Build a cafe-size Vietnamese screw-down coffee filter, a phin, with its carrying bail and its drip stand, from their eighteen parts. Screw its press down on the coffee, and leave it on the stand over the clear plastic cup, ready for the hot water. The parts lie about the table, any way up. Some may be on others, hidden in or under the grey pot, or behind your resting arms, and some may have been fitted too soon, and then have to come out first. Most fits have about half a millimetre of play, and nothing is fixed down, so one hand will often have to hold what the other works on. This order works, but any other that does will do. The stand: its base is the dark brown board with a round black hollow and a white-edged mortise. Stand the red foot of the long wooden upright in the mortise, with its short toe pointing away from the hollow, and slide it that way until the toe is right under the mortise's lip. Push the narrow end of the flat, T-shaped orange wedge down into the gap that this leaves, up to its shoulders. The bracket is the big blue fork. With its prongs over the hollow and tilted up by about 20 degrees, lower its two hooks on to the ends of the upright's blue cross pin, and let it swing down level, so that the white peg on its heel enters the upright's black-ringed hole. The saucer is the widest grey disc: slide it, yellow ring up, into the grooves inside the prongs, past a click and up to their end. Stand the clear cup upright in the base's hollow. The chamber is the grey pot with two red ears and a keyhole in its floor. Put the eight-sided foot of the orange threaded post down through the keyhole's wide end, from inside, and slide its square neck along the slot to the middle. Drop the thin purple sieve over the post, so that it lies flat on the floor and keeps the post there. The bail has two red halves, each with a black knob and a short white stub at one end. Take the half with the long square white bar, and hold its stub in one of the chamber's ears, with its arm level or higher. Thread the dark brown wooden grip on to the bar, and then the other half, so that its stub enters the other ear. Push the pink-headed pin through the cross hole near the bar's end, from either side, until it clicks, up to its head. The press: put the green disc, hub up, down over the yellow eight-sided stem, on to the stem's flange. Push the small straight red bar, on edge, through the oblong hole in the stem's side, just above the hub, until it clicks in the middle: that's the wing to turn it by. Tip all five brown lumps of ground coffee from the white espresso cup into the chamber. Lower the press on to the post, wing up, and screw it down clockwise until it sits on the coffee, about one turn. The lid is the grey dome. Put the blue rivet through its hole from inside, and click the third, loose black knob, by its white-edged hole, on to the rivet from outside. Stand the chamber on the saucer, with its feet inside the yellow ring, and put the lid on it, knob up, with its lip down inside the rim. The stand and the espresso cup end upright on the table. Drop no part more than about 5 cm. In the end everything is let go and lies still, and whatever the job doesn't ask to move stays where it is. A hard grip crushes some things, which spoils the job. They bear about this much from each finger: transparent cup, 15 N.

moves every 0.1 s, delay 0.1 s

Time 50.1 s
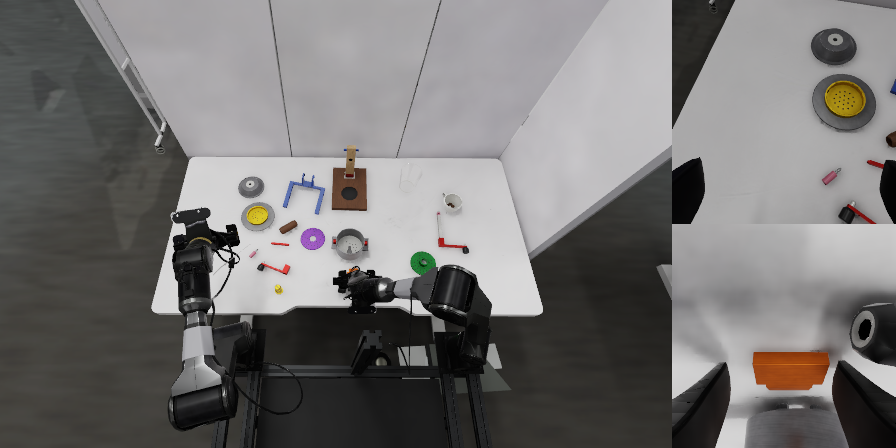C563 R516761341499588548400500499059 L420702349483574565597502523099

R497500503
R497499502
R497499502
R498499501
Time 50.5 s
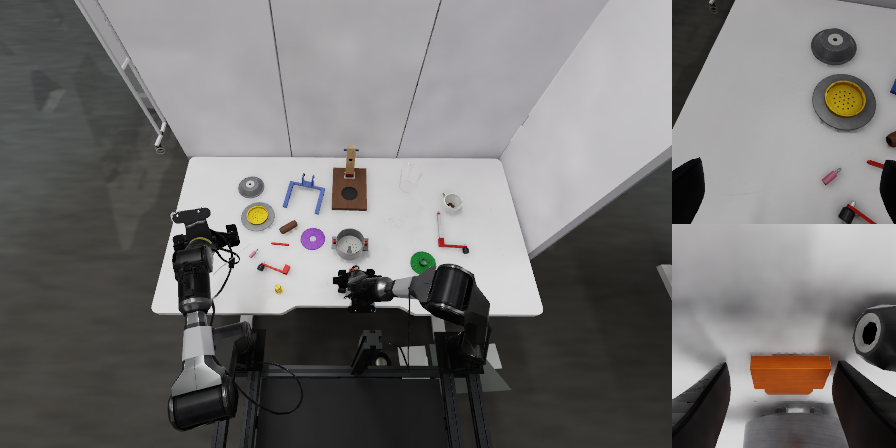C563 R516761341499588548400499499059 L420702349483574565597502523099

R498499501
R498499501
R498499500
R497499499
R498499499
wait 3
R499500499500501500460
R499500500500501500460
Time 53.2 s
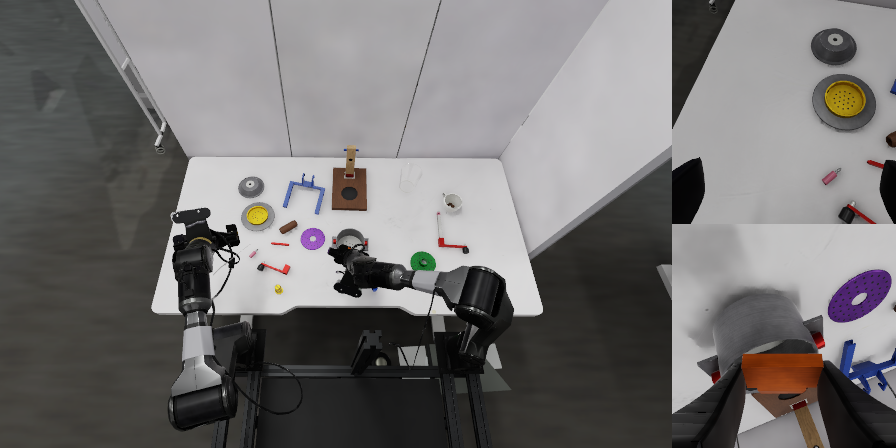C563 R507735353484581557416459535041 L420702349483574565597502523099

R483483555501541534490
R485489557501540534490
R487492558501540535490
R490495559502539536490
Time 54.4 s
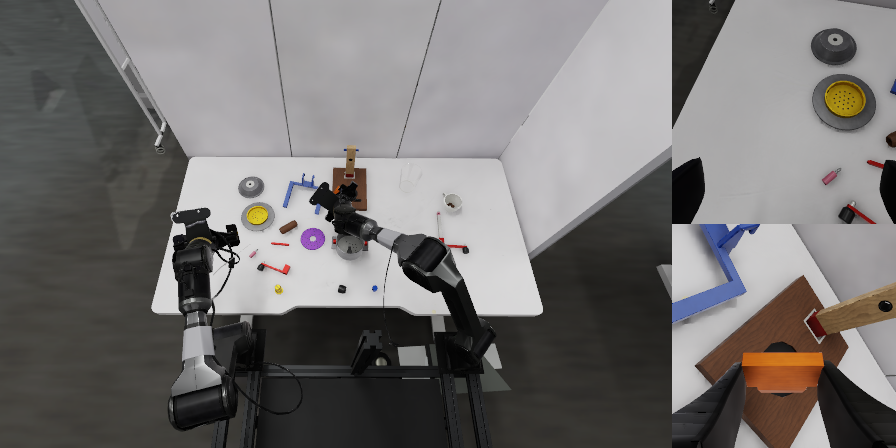C563 R504739408496561579571447545041 L420702349483574565597502523099

R516510558508532541490
R518511554508529539490
R519511550508527536490
R517510541507521529490
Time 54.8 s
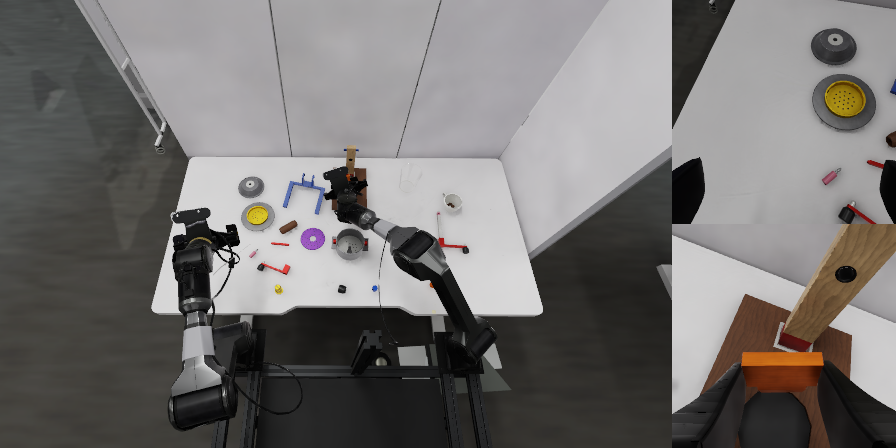C563 R510746425502554584598481510041 L420702349483574565597502523099

R513509534507516523490
R507508524505508514490
R501507519504503507490
R498502512503499502490
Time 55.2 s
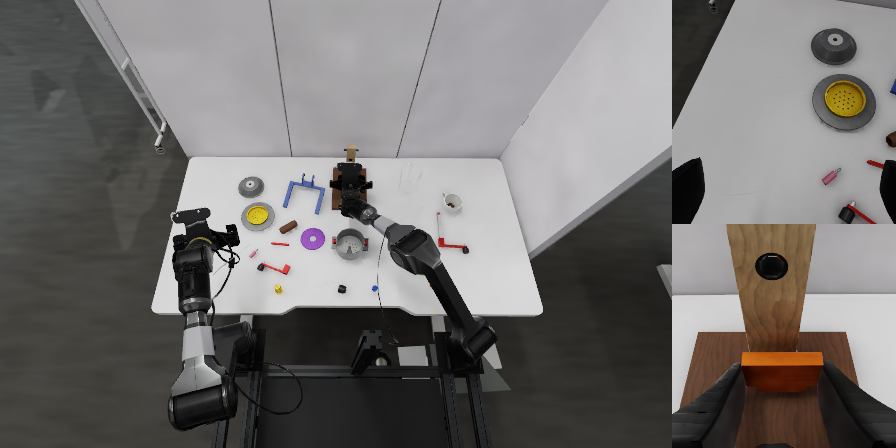C563 R515752433506551586600501493041 L420702349483574565597502523099

R497496507503498500490
R498492504
R497493504
R498493504
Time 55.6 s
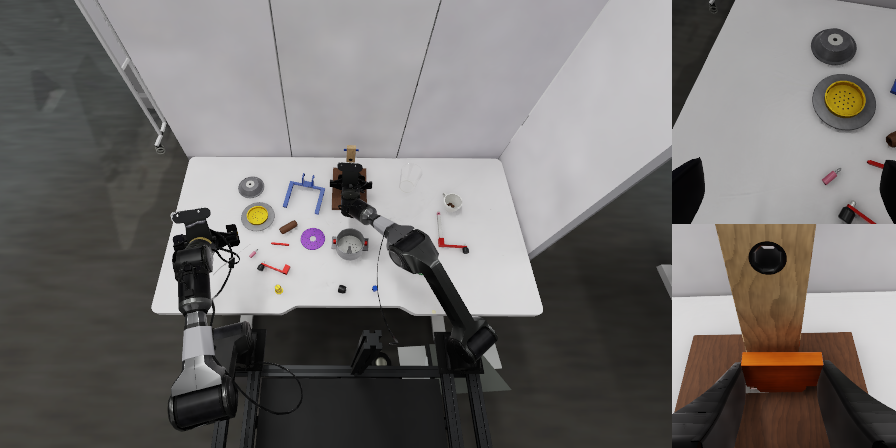C563 R514753434505551586600501493041 L420702349483574565597502523099

R498493503
R498493503
R499494503
R500495502
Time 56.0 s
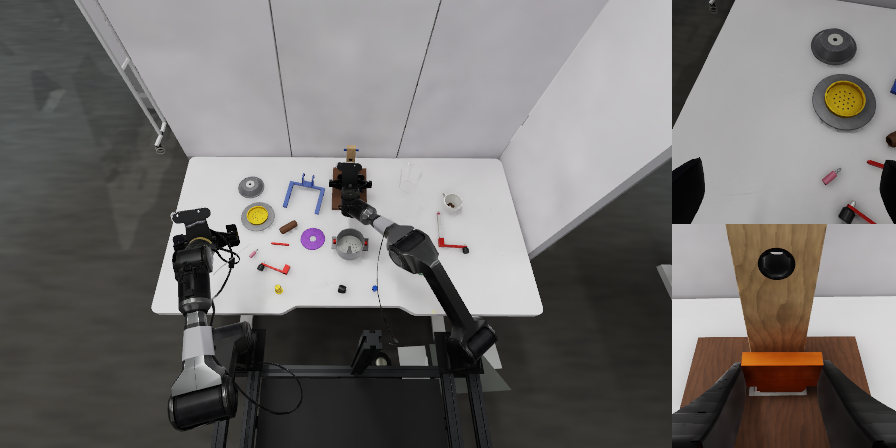C563 R514752435504550587600501495041 L420702349483574565597502523099

R501497501
hold
hold
hold
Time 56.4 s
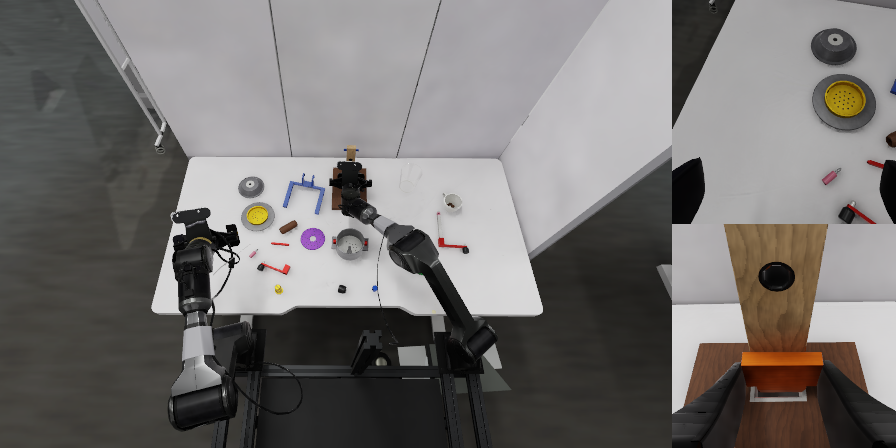C563 R514751435504549587600501495041 L420702349483574565597502523099

hold
R499502499498500500490
R498503499497499500490
R498503500
R498503500
R499502500
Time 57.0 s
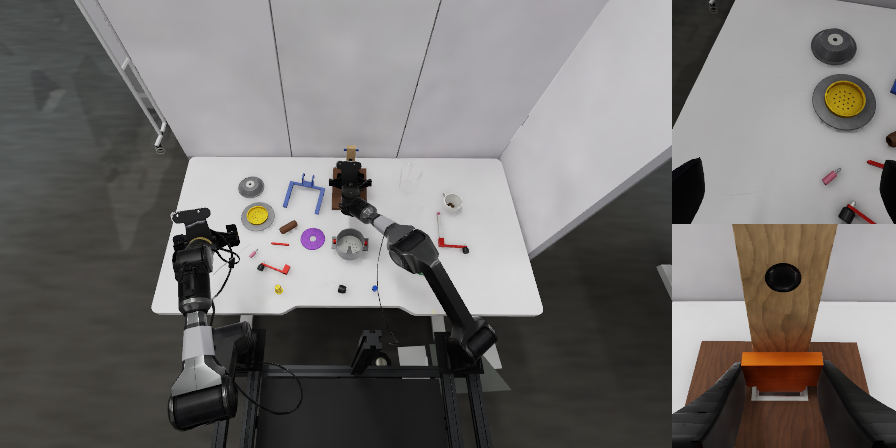C563 R513751435503550586600500496041 L420702349483574565597502523099

R499504499
R500505499
R500505499
R500504499
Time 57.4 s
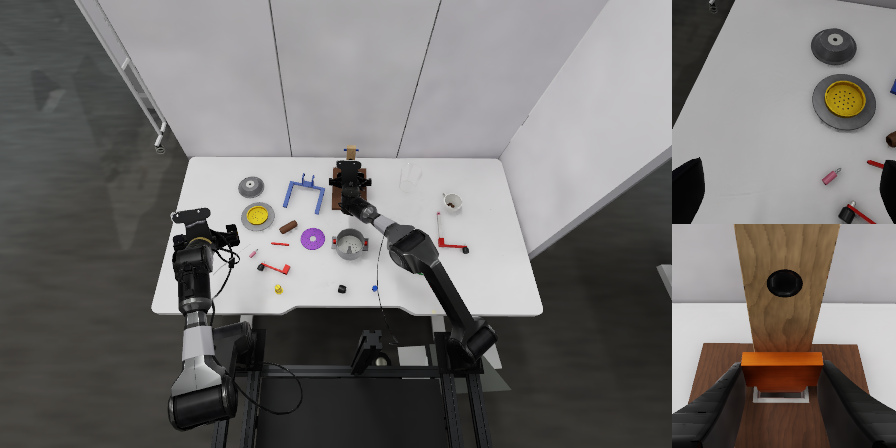C563 R513751435503551586600500496041 L420702349483574565597502523099

R500504500
R500502500
hold
hold
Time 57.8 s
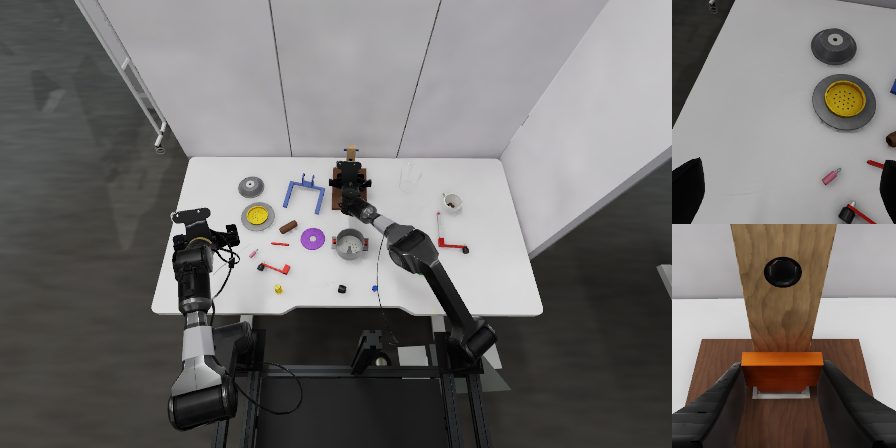C563 R513752435503551586600501495041 L420702349483574565597502523099

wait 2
R500500500
R500502500499500501490
R500504500
R500507501
R500509501
R500510500
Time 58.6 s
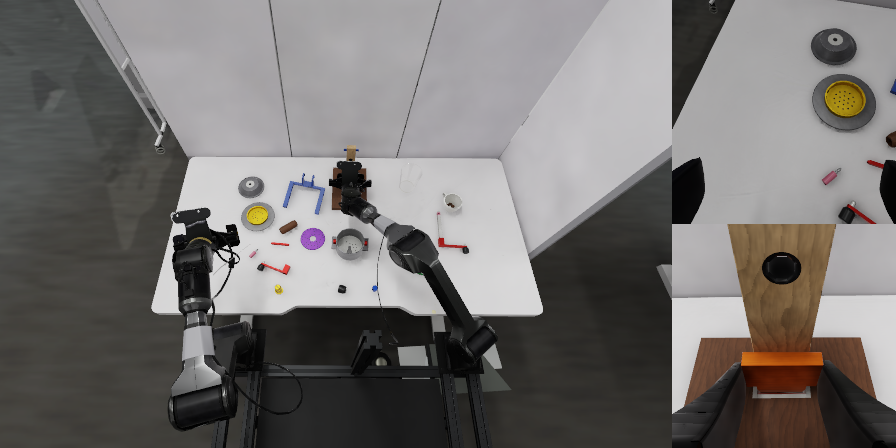C563 R513753435503552585600502496041 L420702349483574565597502523099

R500510500
R500511500
R500510500
R500508500
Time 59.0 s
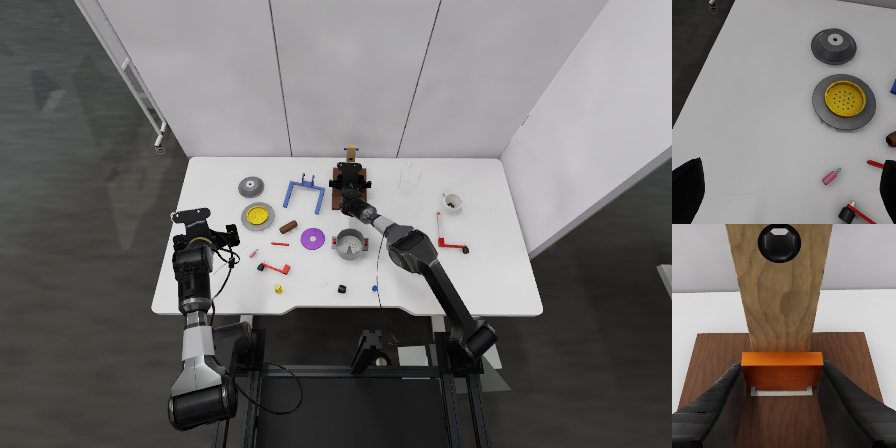C563 R513755435503552585600503495041 L420702349483574565597502523099

R500503499
R500500499
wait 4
R501508498499500499490
R502516497497500499490
R504523495496501499490
R504528493495501498490
R505529493494501498490
R505532492494501498490
R505531492494501498490
R505531492494502498490
R504522495496501498490
R502512497498500499490
R500506499499500500490
R500500501501500500490
hold
R501502500
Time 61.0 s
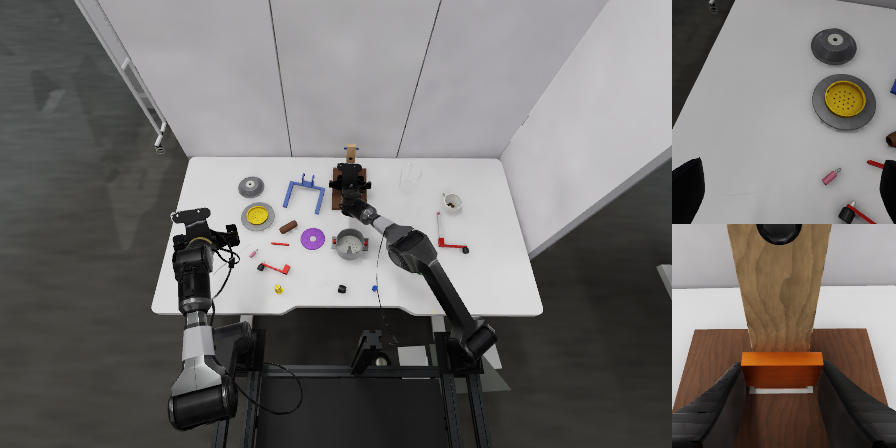C563 R513756436503552585600503495041 L420702349483574565597502523099

R500502500
R500502500
R500502500
R501502500
R501502500
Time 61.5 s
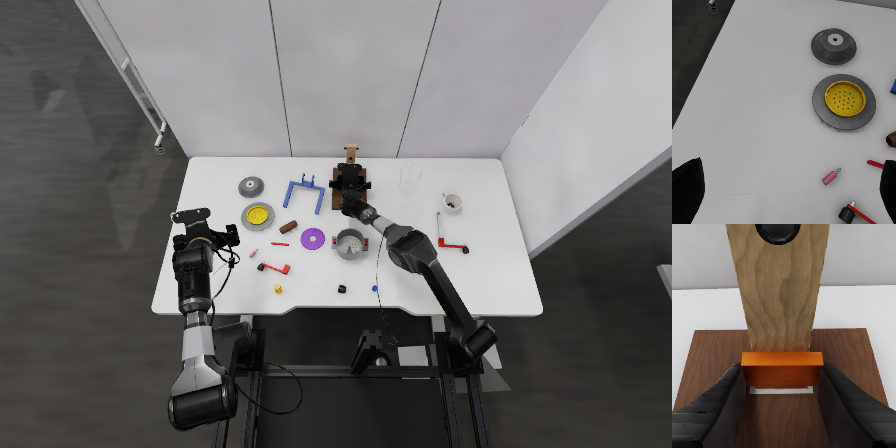C563 R513756436503552585600503495041 L420702349483574565597502523099

R500502500
hold
hold
hold
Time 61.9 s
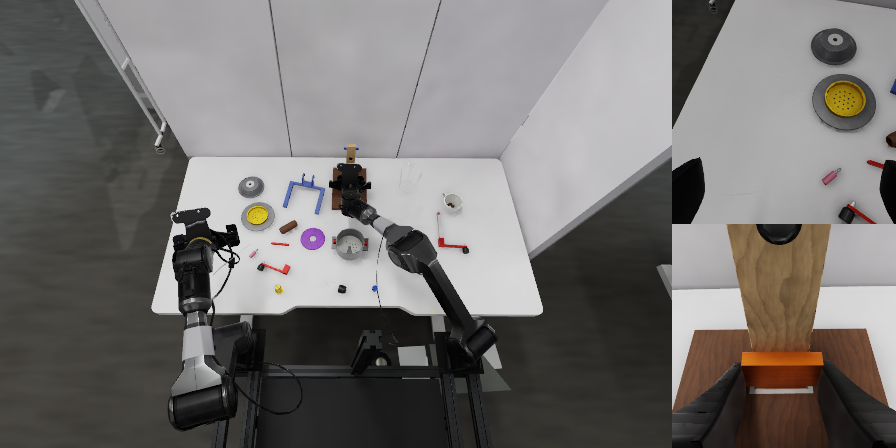C563 R513756436503552585600502495041 L420702349483574565597502523099

R500501500499500500514
R500502500499500500513
R500501500500500500511
hold
R501498500
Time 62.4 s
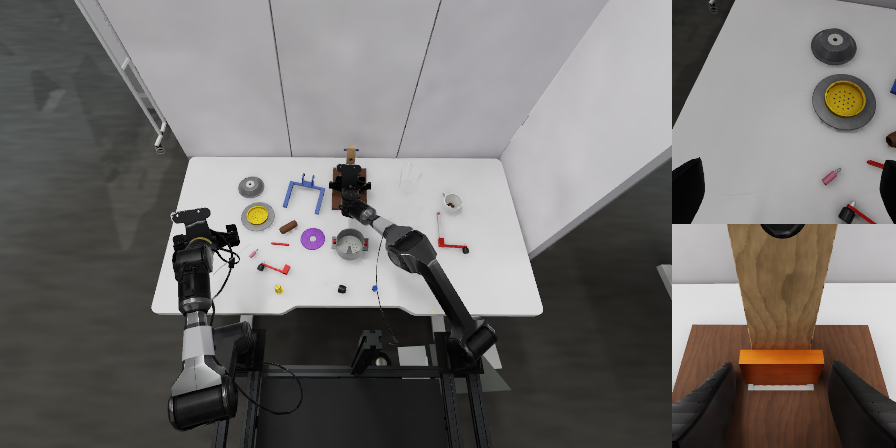C563 R513757435503552585600501496053 L420702349483574565597502523099

R500497500
R500498500
R500498500
R500498500
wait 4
R500498500
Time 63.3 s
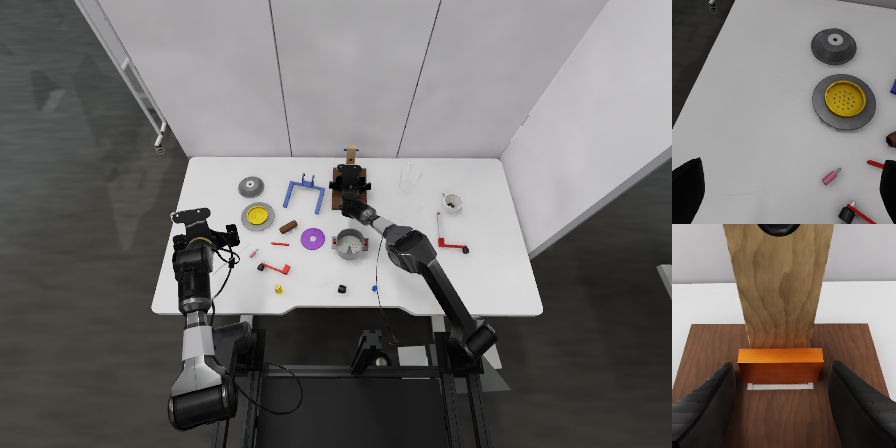C563 R514757435503552585600502495053 L420702349483574565597502523099

R500498500
hold
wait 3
R500494490
R499488479
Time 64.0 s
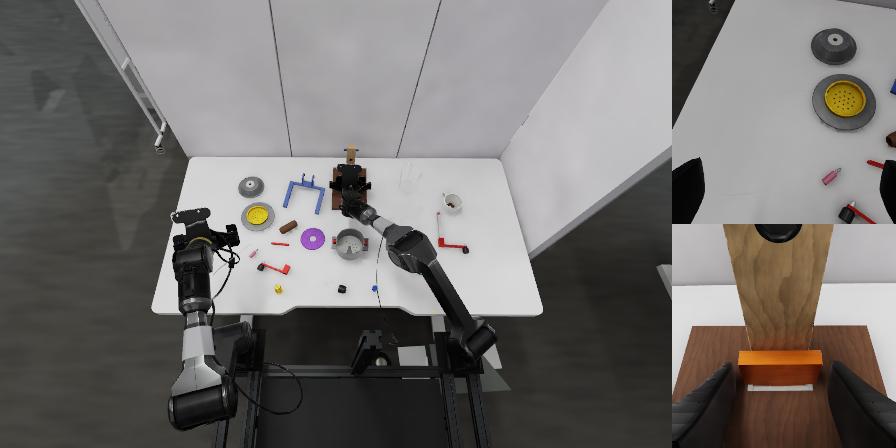C563 R514757435503552585600502495053 L420702349483574565597502523099

R503468473502501502500
R505450471504502503500
R520436482506508505500
R534429494506513506500
